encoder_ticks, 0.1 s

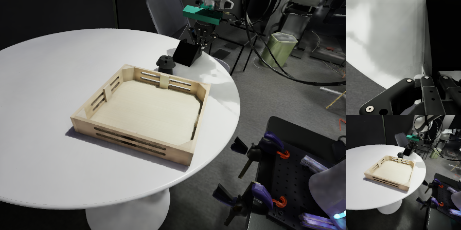R joints -55 32 29 -99 -19 126 71, 577 -335 37, 1 0 -100, 100 -1 1, 7. Camera 352 425 375, 27 -68 -68, -88 -46 10
1418,2415,2381,926,1837,3478,2854,7

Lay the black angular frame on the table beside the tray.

1422,2418,2376,931,1833,3475,2856,36
